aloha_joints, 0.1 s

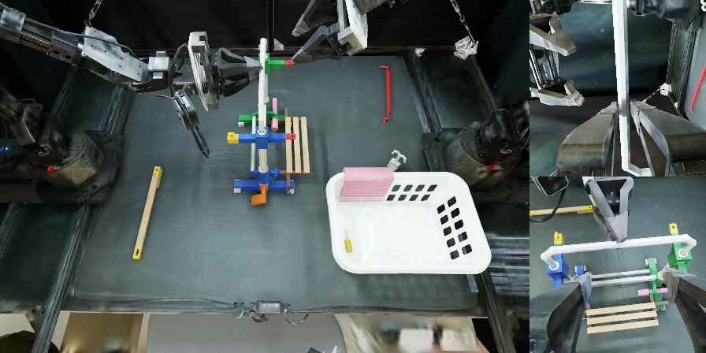R joints -11 -20 19 7 38 -9, 55 -49 324, 6 79 -61, 100 -7 0, 59. L joints 12 -9 51 17 -44 77, 57 23 267, -1 -100 0, 0 0 -100, 9. Camera -399 -5 674, 50 2 -87, 1 -100 -2
[0.216, -0.152, 0.888, 0.305, -0.768, 1.349, 0.14, -0.183, -0.353, 0.337, 0.120, 0.661, -0.152, 1.00]

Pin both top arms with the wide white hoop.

[0.217, -0.141, 0.894, 0.301, -0.788, 1.357, 0.00, -0.183, -0.353, 0.337, 0.120, 0.661, -0.152, 1.00]
